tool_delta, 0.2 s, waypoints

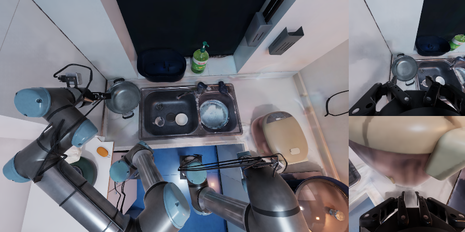R 630 964 -56, 37 85 38, 72 0 -70, 34. L -358 574 268, 0 88 48, 100 0 -1, 88. Camera 990, 0 96 27, 100 0 0

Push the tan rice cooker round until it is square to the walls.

R510501503500500500501
